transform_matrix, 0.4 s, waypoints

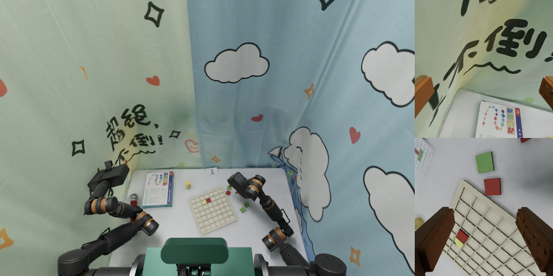R 460 -164 102, 30 31 -90, -56 -70 -43, 42. L 468 399 351, 91 5 -41, 16 -96 22, 72. Camera -71 -40 1174, 64 2 -76, 0 -100 -2
right matrix: 0.770 -0.564 0.298 0.460 -0.637 -0.703 0.315 -0.164 0.032 -0.432 -0.901 0.102; gripper: 0.042
left matrix: 0.387 0.156 0.909 0.468 0.261 -0.964 0.055 0.399 0.884 0.216 -0.414 0.351; gripper: 0.072

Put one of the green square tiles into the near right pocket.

right matrix: 0.559 -0.829 0.019 0.408 -0.829 -0.558 0.030 -0.223 -0.014 -0.033 -0.999 0.048; gripper: 0.041
left matrix: 0.387 0.157 0.909 0.468 0.262 -0.964 0.055 0.399 0.884 0.216 -0.414 0.351
